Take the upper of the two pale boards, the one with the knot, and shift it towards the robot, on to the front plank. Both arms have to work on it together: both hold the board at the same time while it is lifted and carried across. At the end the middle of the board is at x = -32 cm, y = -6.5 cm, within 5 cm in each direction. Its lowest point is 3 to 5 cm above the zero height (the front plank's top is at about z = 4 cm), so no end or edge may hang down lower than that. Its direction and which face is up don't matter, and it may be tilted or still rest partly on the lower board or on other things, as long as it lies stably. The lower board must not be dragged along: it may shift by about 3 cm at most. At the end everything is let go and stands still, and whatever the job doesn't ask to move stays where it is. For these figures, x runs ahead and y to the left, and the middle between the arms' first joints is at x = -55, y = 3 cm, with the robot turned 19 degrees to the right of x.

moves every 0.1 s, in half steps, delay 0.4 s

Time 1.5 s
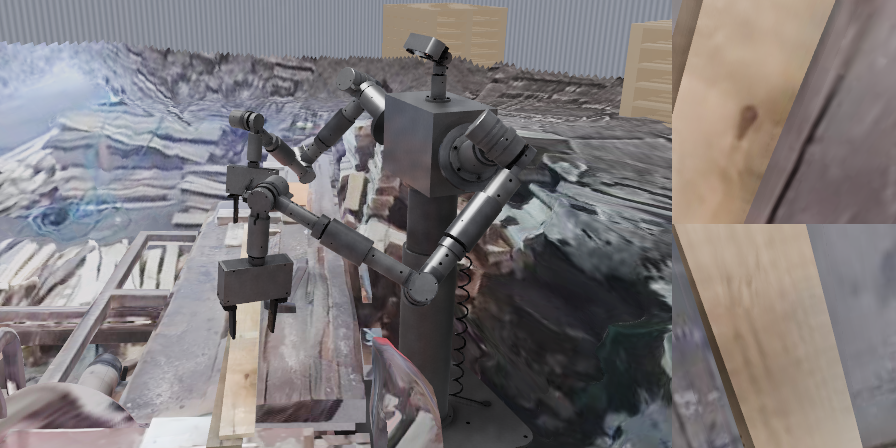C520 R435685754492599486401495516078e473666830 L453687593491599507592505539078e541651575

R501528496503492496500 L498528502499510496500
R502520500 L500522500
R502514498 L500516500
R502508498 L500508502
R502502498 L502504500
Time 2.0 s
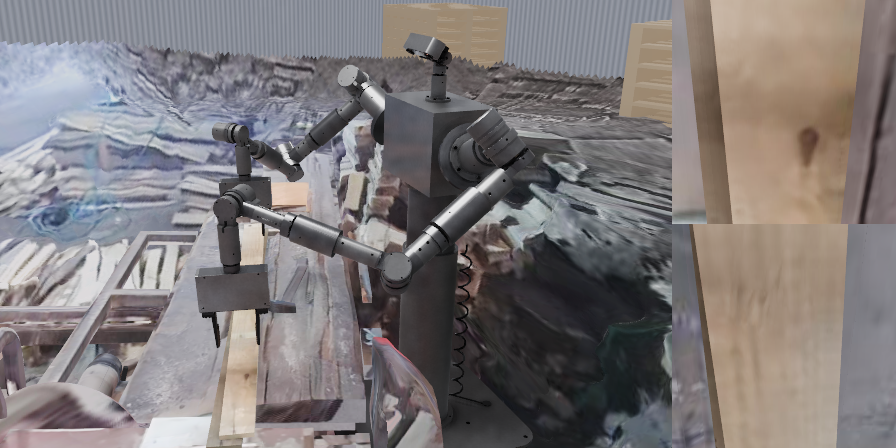C520 R435692751503600500400503494078e464662822 L447694593504600500600496508078e530643578

L500504500
hold
hold
hold
hold
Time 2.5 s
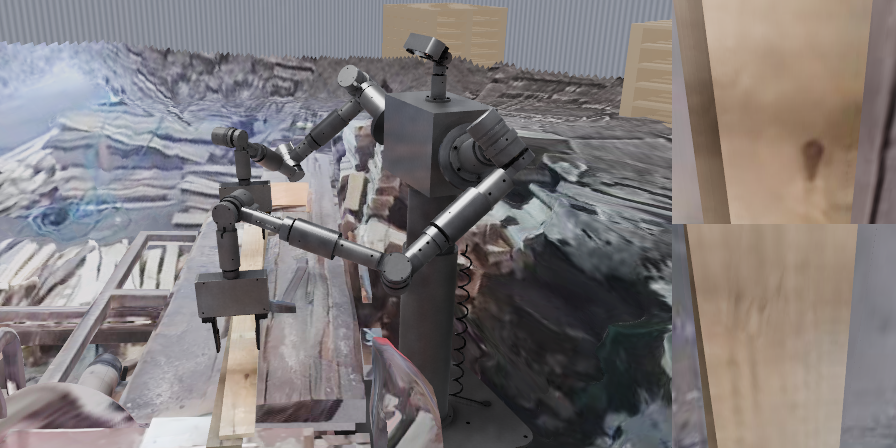C520 R435695751504600500400504493078e465662823 L447697593505600500600495507078e530644578

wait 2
R502512500 L504512499
R504524499502500500500 L506522501
R506528501 L508526501502498500500
R504528499 L506528499
R502528500 L504528499
R502526502 L502526502
R502526502 L502526500
R502526502 L502526500
R502520500 L502522502
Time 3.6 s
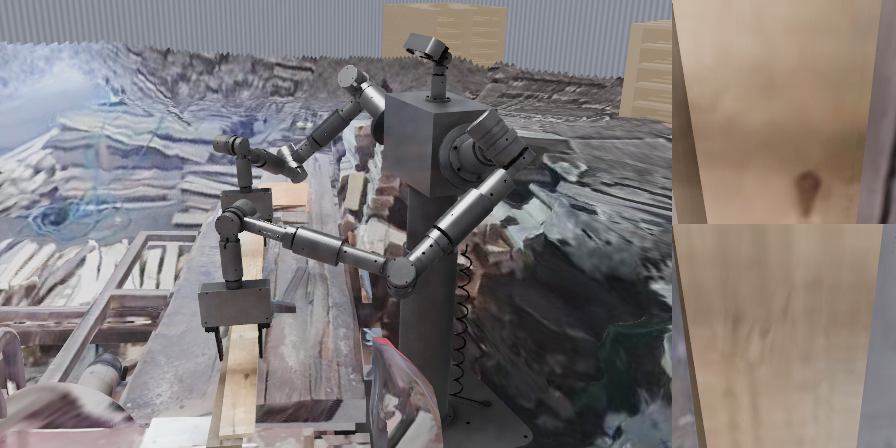C520 R436701751504600501400504493078e467664824 L449703593505600502600495508078e533646579

R502516500 L502516502
R502508500502500500472 L500508500500500500471
R500502500502500500472 L500502500500500502471
R498500500500500500486 L500500500500500500485
R500502500500500500486 L500502500500500500485
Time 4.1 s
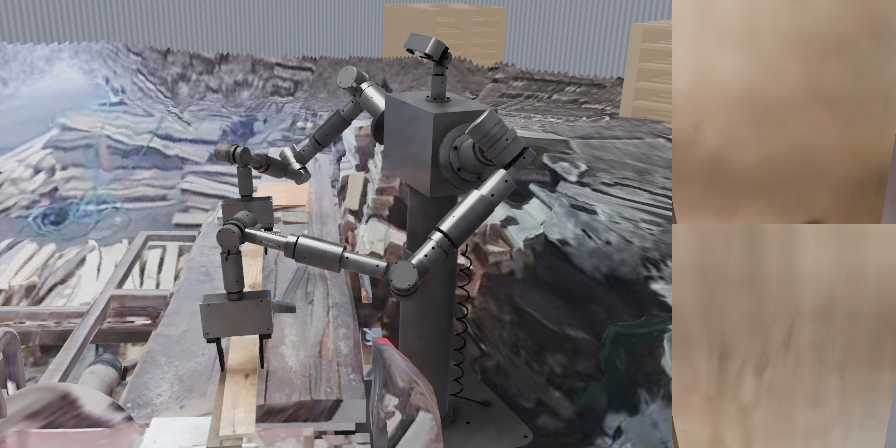C520 R436707751504600501400504493078e470665825 L449709594505600502600495508078e534648579

R502500500500500500486 L500500500500500500485
R500492500 L502492500
R500484500 L500484500
R500464500 L500464500
R500448500 L500448500
R500444498 L498444500
R500444498 L498444498
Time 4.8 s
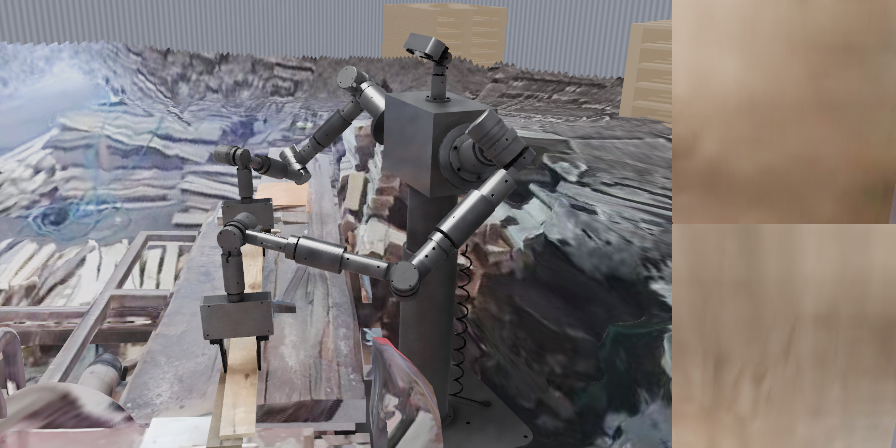C520 R437708751504600502400505493066e469665825 L449710594505600502600495508066e534648579

R498460500 L498460500
R498476500 L498476500
R500488500 L500488500
L500496500
hold
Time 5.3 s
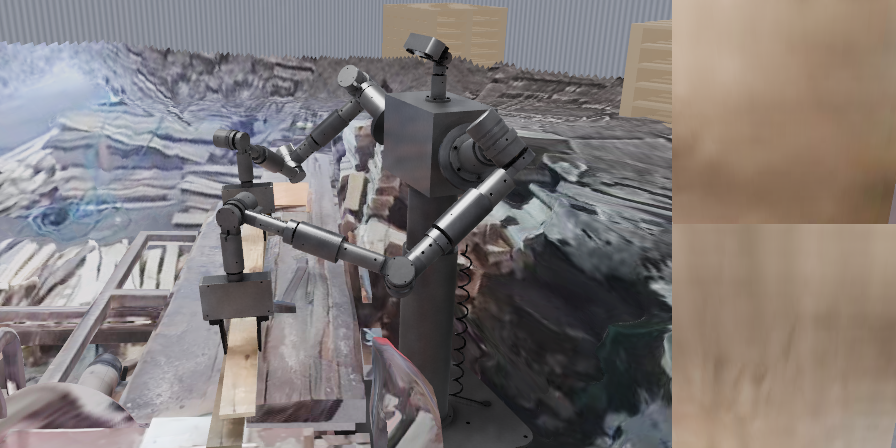C520 R437695751505600503400505493066e466663822 L450697594505600502600495508066e532645578

hold
R513500506 L513498506
R526498515500500502490 L526494513
R552498529 L554494527500502502490
R576496538498498502490 L576494538
R593498548 L595498546498500502490
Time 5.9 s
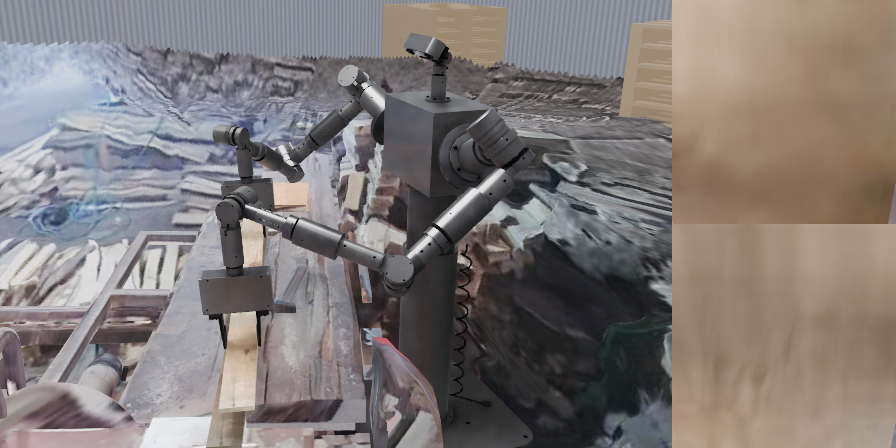C520 R438693751505600503400505493066e465663822 L450695594505600502600495508066e532645578

R606500556498500502490 L606498554
R611502560 L614502555
R613506560500500502490 L614504555500500502490
R606510556 L608508554
R598512552500500502490 L601512549498500502490
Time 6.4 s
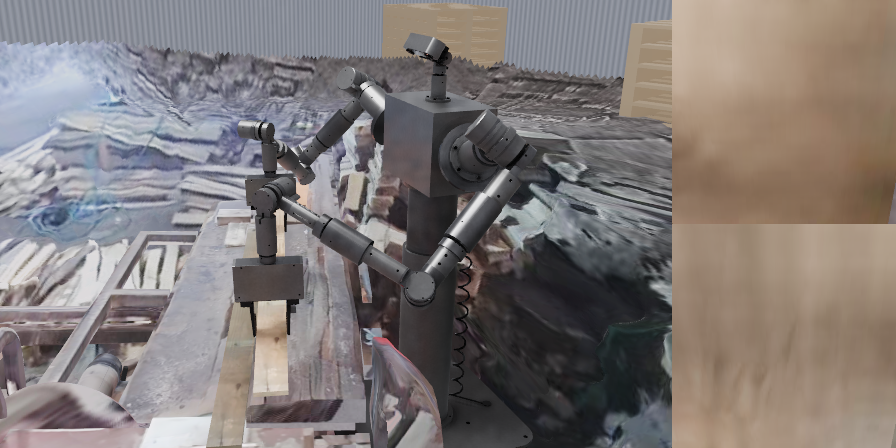C520 R456691760502600501400502493066e475667830 L468692603502600501600498508066e544654577

R578526542 L580526540
R561540534500502502490 L561538530
R535544520 L534544516
R513546508 L515548506
R503536504 L506538501
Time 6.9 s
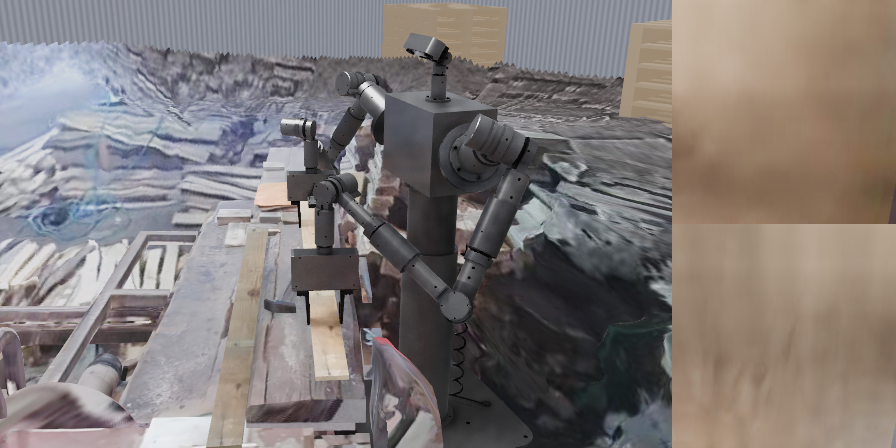C520 R483694774500600500400500492066e496670846 L496693617500600500600500508066e562665580

R500526502 L502526500
R500514502 L502512500
hold
hold
hold
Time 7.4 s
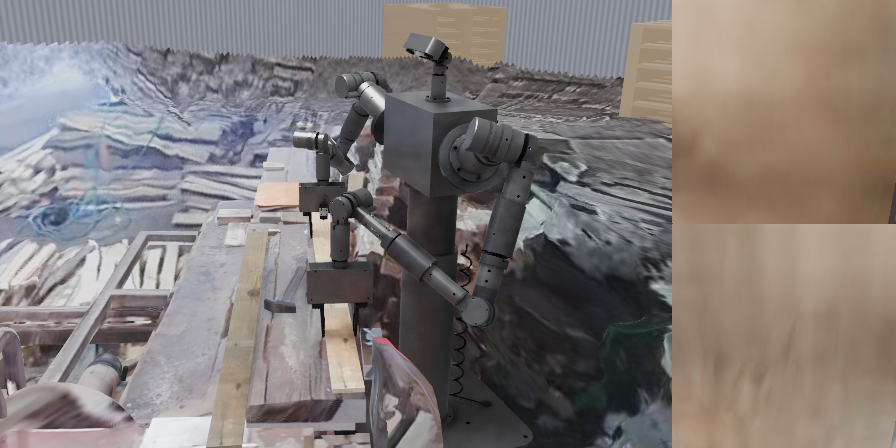C520 R490704778499600500400499492066e507667857 L502704621499600500600501508066e572668582

hold
R500502500 L500502500
R500504500 L500504500
R500504500 L500506500
R500504500 L500506500
R500504500 L500506500
R500504500
R500504500 L500504500
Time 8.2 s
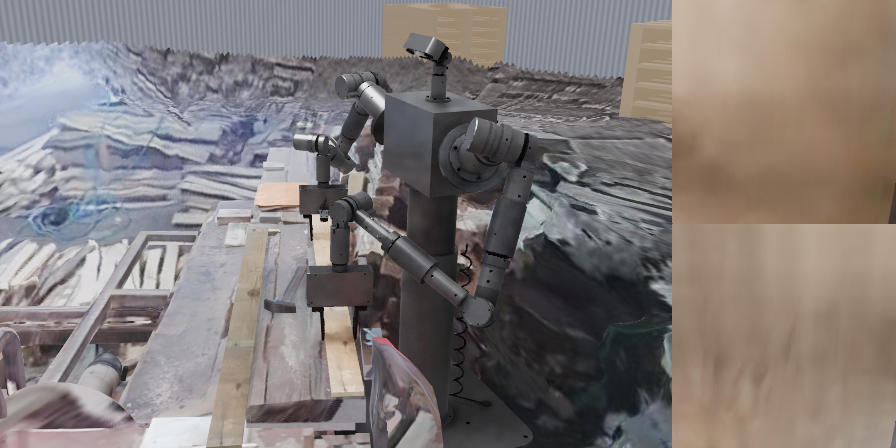C520 R490705778499600500400499493066e508666859 L502705621499600500600501508066e573668582

R500506498 L500504500
R500506500 L500504500
R500504500 L500506500
R500504500 L500506502
R500504500
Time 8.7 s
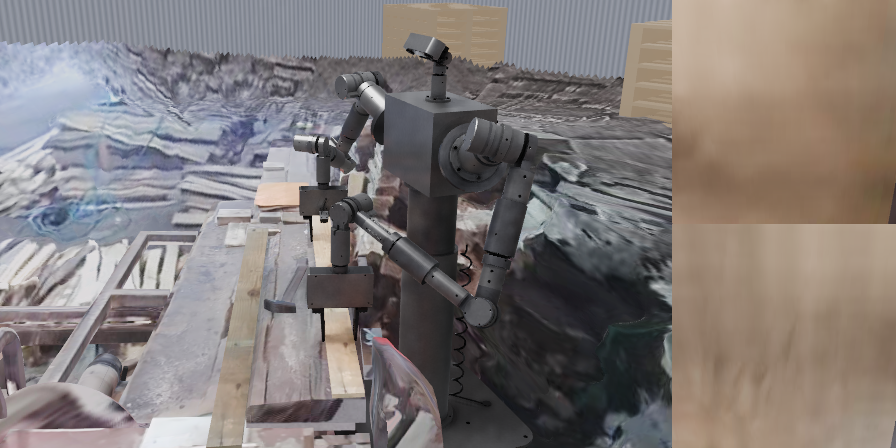C520 R490707778499600500400499492066e508666859 L502706621499600500600501508066e574668582

R502504500 L500504500
R500504500 L500506500
R500506500 L500504500
R500500500 L500500500
R500500500
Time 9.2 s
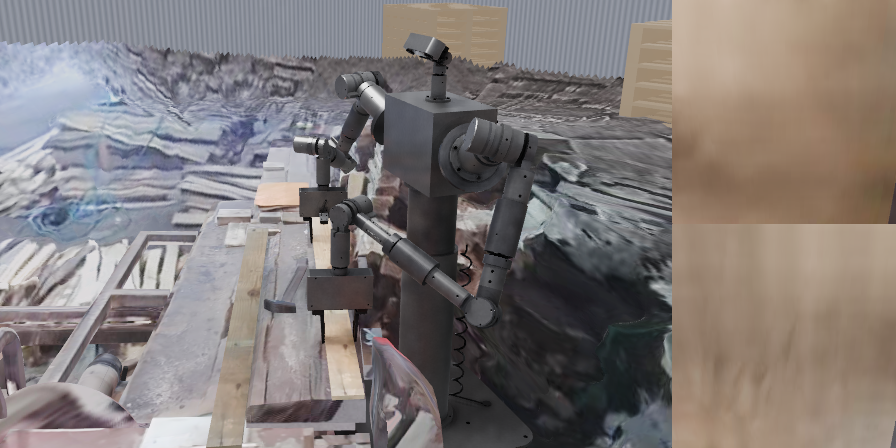C520 R490708778499600500400499492066e508666860 L502707621499600500600501508066e575668582

R500500500
R500498500
hold
R500500500500500500514 L500500500500500500514
R502500498500500500514 L500500500500500500513
R502500498500500500505 L500500500500500500505
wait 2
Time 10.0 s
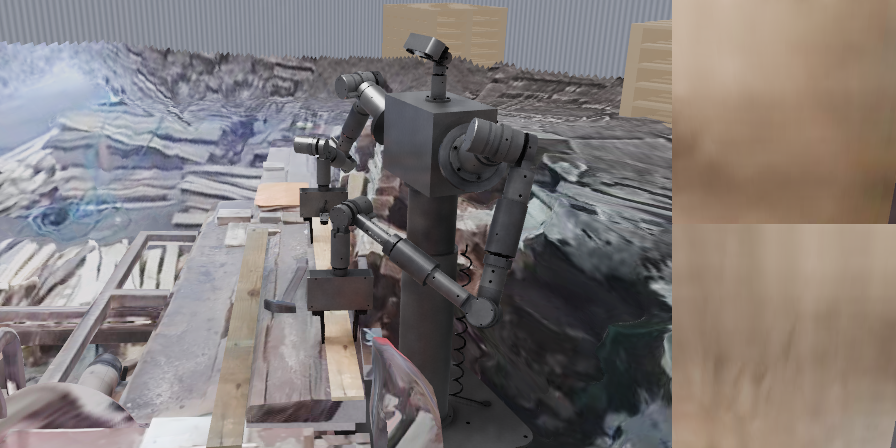C520 R490708778499600500400499492070e509666860 L502708621499600500600501508069e575668582

hold
R500486500 L500486500
R500472500 L500472500
R500448500 L498448500
R500428498 L498428500
R498430498 L496428501
R500438498 L496436501
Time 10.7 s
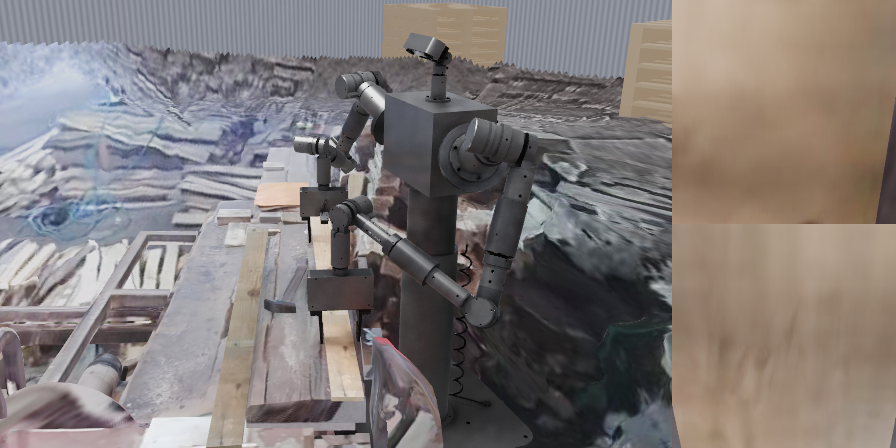C520 R490706779499600501400499493079e508666859 L502707621500600499600500508078e574668582

R499458496 L498456500
R499476496 L498476502
R500488498 L498490502
hold
hold
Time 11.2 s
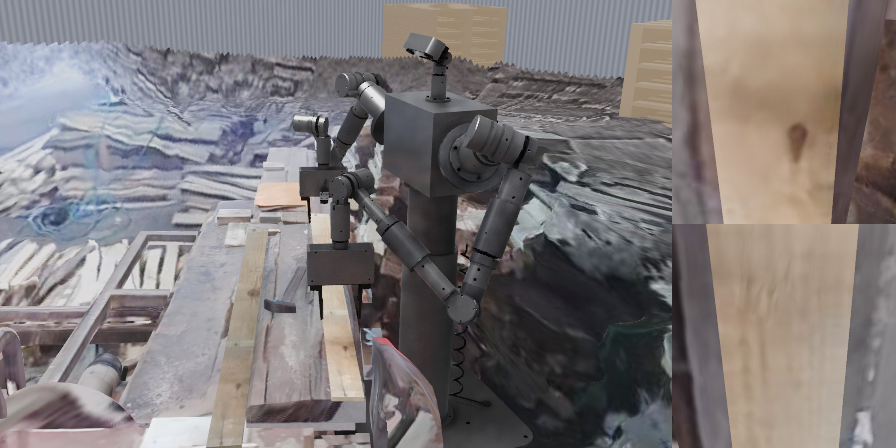C520 R490690779499600501400499493079e501670848 L502690620500600499600500508078e565667582

hold
hold
hold
hold
hold
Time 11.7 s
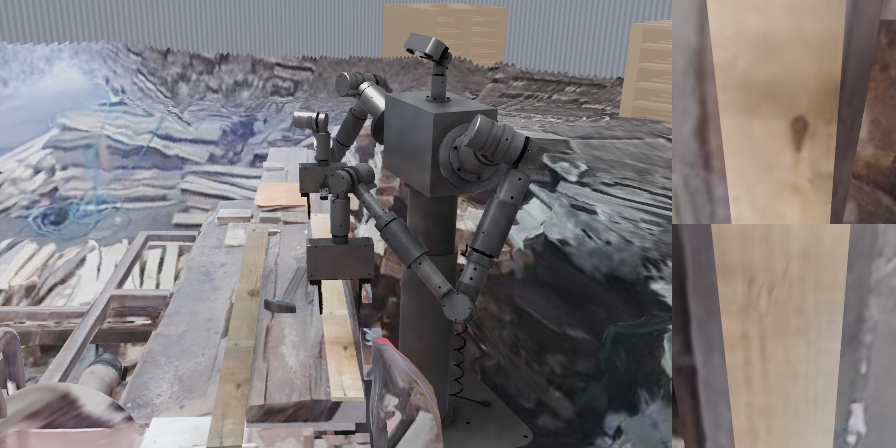C520 R490688778499600501400499493079e499671845 L502688621500600499600500508078e563667583

hold
hold
hold
hold
hold
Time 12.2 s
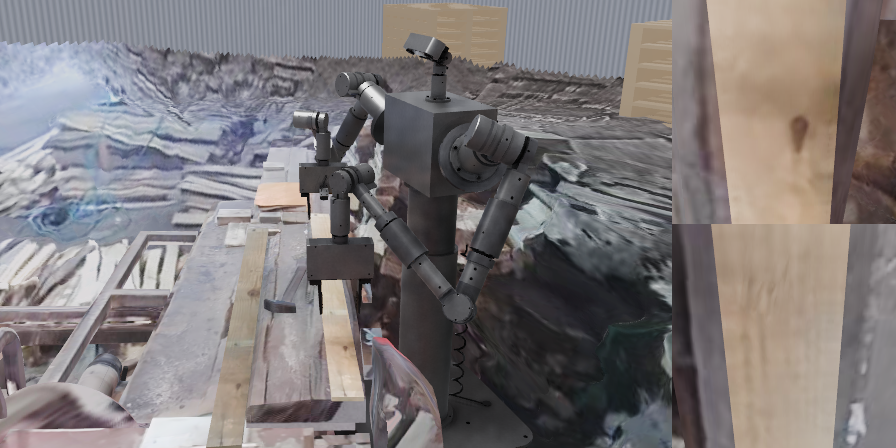C520 R490688778499600501400499493079e499672845 L502688621500600499600500508078e563667583

hold
hold
hold
hold
hold
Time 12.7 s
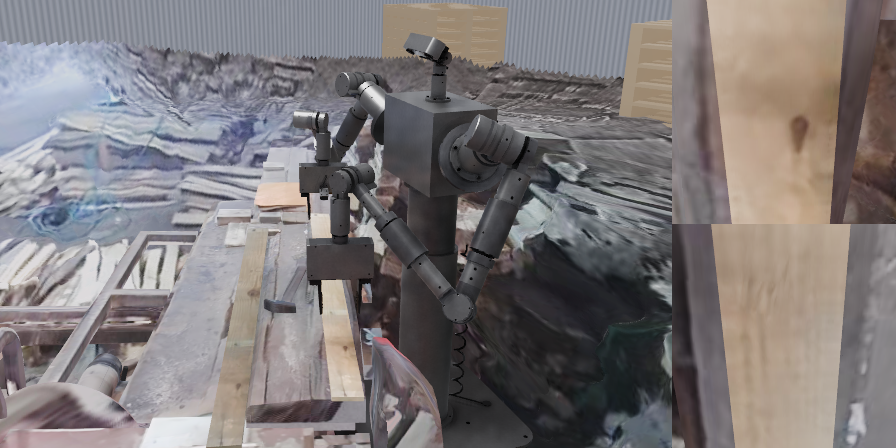C520 R490688778499600501400499493079e499672845 L502688621500600499600500508078e563667583

done
